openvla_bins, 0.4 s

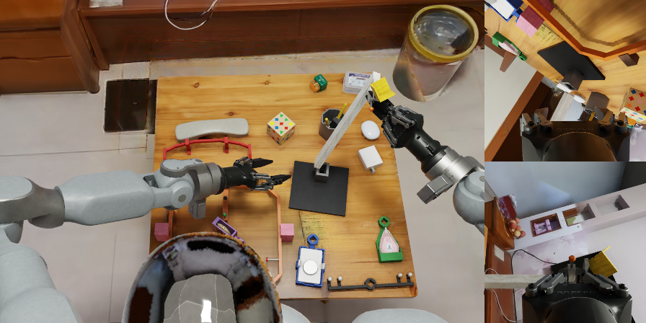R 268 -134 1100, -64 -71 28, 25 -54 -80, 12. L 93 20 1308, 84 -12 53, -52 -45 73, 78. Camera 1318, 0 -44 -90

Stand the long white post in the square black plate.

132 132 127 129 129 123 0 129 128 129 128 128 128 196
